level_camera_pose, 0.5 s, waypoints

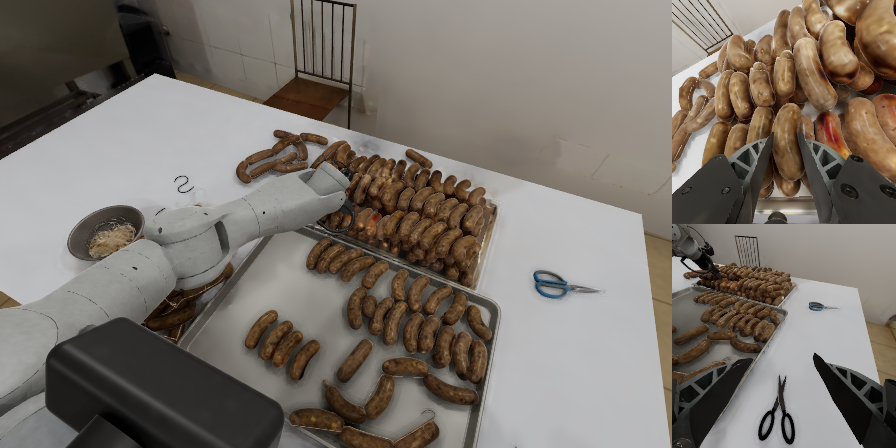R 356 602 32, 7 57 82, 100 -2 -7, 82. L 0 715 694, 10 78 62, 77 34 -54, 33. Camera 787, 0 77 64, 100 0 0
R589651258507557582600498493082 L500679424510578562577534446033

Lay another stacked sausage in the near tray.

L500679423509578562576534445021
